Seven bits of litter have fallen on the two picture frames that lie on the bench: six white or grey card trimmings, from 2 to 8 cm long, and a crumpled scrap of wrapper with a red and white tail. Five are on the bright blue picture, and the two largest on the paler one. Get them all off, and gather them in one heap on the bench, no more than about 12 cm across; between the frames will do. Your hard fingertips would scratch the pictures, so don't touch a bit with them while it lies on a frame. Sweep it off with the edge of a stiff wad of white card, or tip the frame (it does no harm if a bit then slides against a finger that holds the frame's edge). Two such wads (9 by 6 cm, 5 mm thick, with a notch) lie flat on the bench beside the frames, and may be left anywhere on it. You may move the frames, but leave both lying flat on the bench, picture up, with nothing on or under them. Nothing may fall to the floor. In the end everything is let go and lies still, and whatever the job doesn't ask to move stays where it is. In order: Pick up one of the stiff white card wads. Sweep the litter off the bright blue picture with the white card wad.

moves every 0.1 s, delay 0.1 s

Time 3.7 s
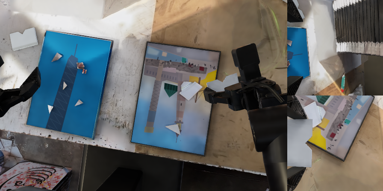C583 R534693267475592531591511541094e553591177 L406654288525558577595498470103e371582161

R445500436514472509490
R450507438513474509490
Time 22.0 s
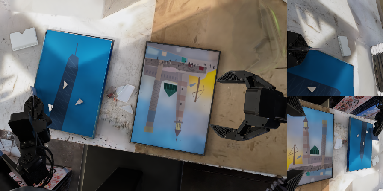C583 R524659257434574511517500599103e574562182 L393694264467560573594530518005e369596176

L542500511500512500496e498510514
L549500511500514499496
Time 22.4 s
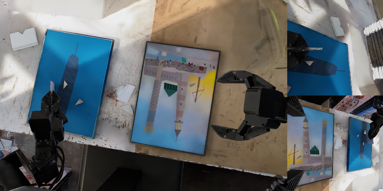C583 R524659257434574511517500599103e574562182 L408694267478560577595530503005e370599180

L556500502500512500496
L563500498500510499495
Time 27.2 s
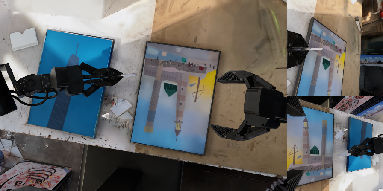C583 R524659257434574511517500599103e574562182 L464689286585548521525498403005e356603235

L505503563477466485495
L506504561476465485495
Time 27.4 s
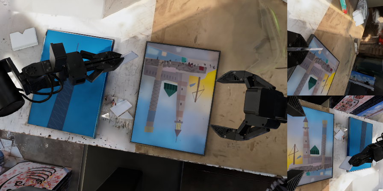C583 R524659257434574511517500599103e574562182 L465689300583544534547478414005e362607234

L506505559477466486495e540517492
L506505555478468486495e543515495
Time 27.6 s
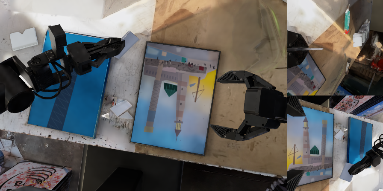C583 R524659257434574511517500599103e574562182 L466690312577543546563460433005e369610233

L505506548480471486495
L505507543482474488495
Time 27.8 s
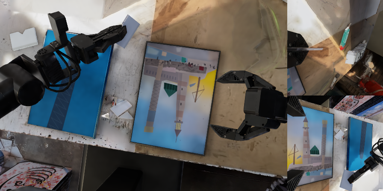C583 R524659257434574511517500599103e574562182 L467692322570544556570445454005e377612232

L504507534486480491495
L505504527490485493495
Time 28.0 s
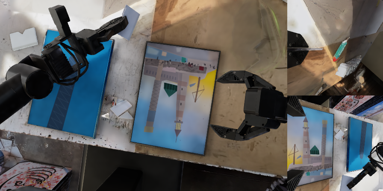C583 R524659257434574511517500599103e574562182 L467693327566546560572438468005e382613233

L502504514494492496495
L503500505498497498495
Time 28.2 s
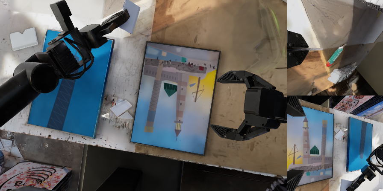C583 R524659257434574511517500599103e574562182 L468694332562547563572434479005e387613234

hold
hold
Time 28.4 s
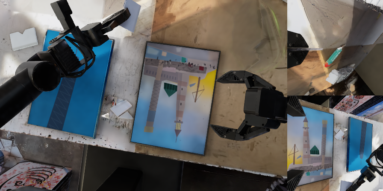C583 R524659257434574511517500599103e574562182 L468694333562547563571433480005e388613235

hold
hold
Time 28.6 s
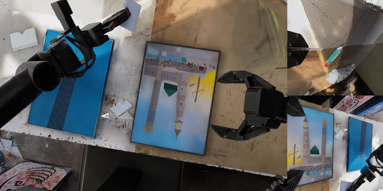C583 R524659257434574511517500599103e574562182 L468694333561547564572433480005e388613235

L499510500
L499520499
L500520500
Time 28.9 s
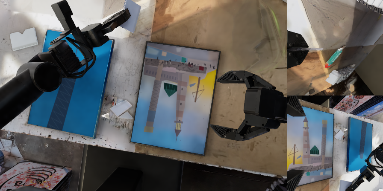C583 R524659257434574511517500599103e574562182 L468697332561547564571433481005e390613236

L502515502
L501506503501500500514
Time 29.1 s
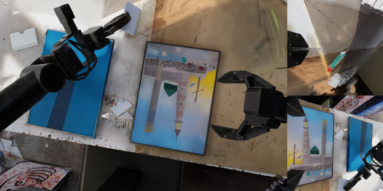C583 R524659257434574511517500599103e574562182 L467701332561547563572433481005e393613237

L500501502500500501509
L490500503500501501507e488498506
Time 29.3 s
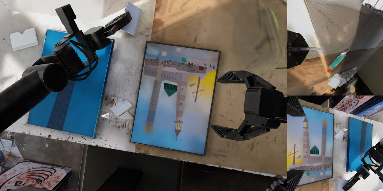C583 R524659257434574511517500599103e574562182 L468702333561547564572433481012e394613239

L482500504e483498507
L470500508
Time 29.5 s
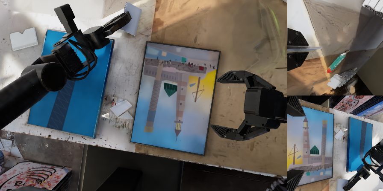C583 R524659257434574511517500599103e574562182 L464702333561547563572433481012e391612240

L466499511
L464487505500500500513
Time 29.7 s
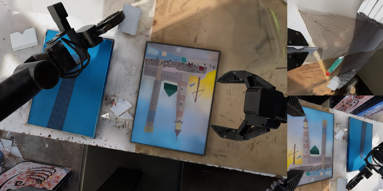C583 R524659257434574511517500599103e574562182 L460702334561547563572433480012e388612240

L464475499500499500513
L470465487501500500540
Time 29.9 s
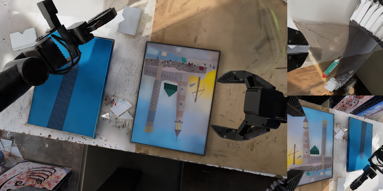C583 R524659257434574511517500599103e574562182 L452696336561547564572433481022e379611238

L475462478500501501540
L482460474500501500540
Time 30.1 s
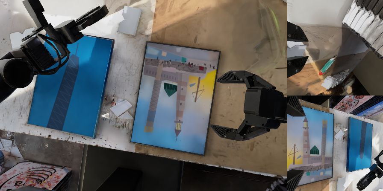C583 R524659257434574511517500599103e574562182 L447689333561547564572433481048e369610232

L485461474500501500540
L491470476499501500540
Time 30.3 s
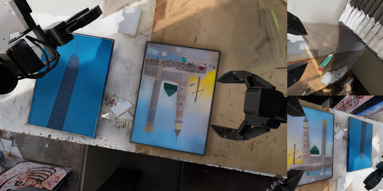C583 R524659257434574511517500599103e574562182 L444680329561546564572433480071e361607228

L493476481499501501532
L496488488500501501518
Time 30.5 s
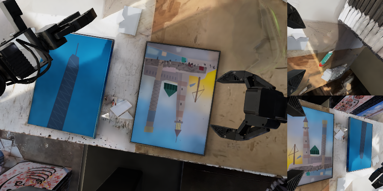C583 R524659257434574511517500599103e574562182 L442675326561547564572433481095e356605225

L499497495500501500507
L500501498
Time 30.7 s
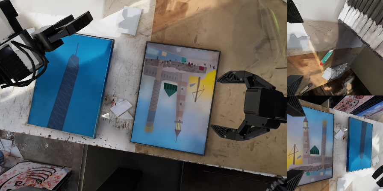C583 R524659257434574511517500599103e574562182 L442674324561547564572433480102e354604224

hold
hold
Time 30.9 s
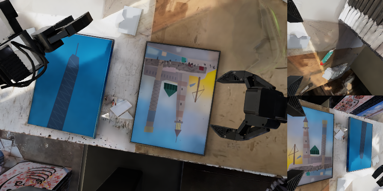C583 R524659257434574511517500599103e574562182 L442674324561547564572433480102e354604224

hold
hold
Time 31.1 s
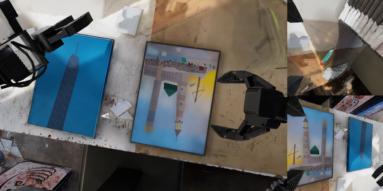C583 R524659257434574511517500599103e574562182 L442674324561547564572433480102e354604224

hold
hold
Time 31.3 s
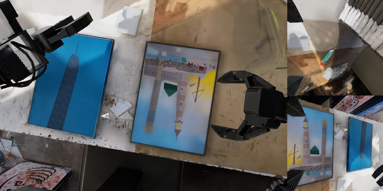C583 R524659257434574511517500599103e574562182 L442674324561547563572433480102e354604224

hold
hold
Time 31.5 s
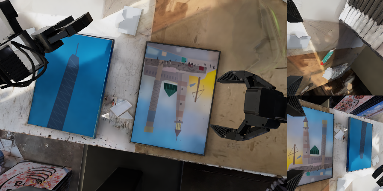C583 R524659257434574511517500599103e574562182 L442674324561547563572433480102e354604224

hold
hold
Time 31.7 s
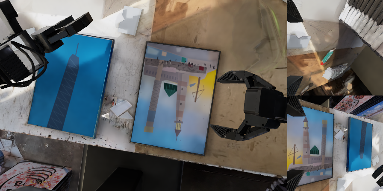C583 R524659257434574511517500599103e574562182 L442674324561547563572433480102e354604224

hold
hold
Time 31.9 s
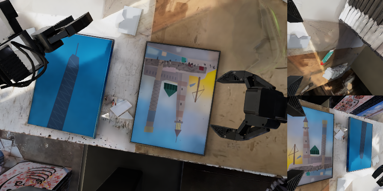C583 R524659257434574511517500599103e574562182 L442674324561547563572433480102e354604224

done
